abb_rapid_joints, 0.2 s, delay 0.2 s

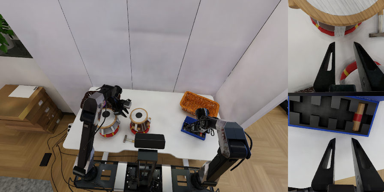R joints 2 101 -47 20 -12 9, 290 -362 107, 29 -20 -94, -19 -97 15, 25. L joints -13 131 -108 67 -33 89, 352 148 152, -12 -53 -84, -97 24 -1, 29. Camera -130 13 928, 65 2 -76, 6 -100 2
T_ROB_R: MoveAbsJ [1.7,100.9,-47.2,20.0,-11.7,8.9], vmax, fine, tool0;
T_ROB_R: g_MoveTo 25.1;
T_ROB_L: MoveAbsJ [-12.8,131.4,-107.7,66.8,-33.2,89.3], vmax, fine, tool0;
T_ROB_L: g_MoveTo 29.3;

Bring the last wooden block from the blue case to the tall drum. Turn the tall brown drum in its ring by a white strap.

T_ROB_R: MoveAbsJ [-13.4,110.5,-51.2,19.2,-1.9,7.0], vmax, fine, tool0;
T_ROB_R: g_MoveTo 26.3;
T_ROB_L: MoveAbsJ [-12.9,131.6,-107.8,67.1,-33.4,89.4], vmax, fine, tool0;
T_ROB_L: g_MoveTo 29.5;
